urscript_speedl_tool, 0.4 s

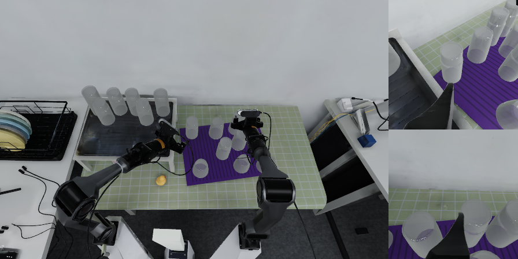R 256 871 596, -3 50 87, 100 0 4, 73. L -49 846 477, 54 56 62, 75 0 -66, 84. Camera 1084, 2 86 52, 100 -2 0

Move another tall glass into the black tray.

speedl(in_tool([-0.047, 0.145, 0.053, -0.20, -0.02, 0.12]), a=5) # right
rq_move(67) # right
speedl(in_tool([0.006, 0.182, 0.178, -0.31, 0.00, 0.18]), a=5) # left
rq_move(40) # left
